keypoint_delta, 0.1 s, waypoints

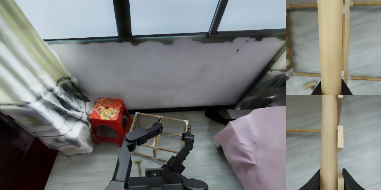R 395 1155 554, 20 81 55, 96 -6 -26, 23. L 121 1181 625, 1 97 23, 96 5 -26, 16. Camera 1528, -1 73 69, 100 1 0

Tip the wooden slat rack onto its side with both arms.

R500499492527495497482498509 L504495498481499510513500502
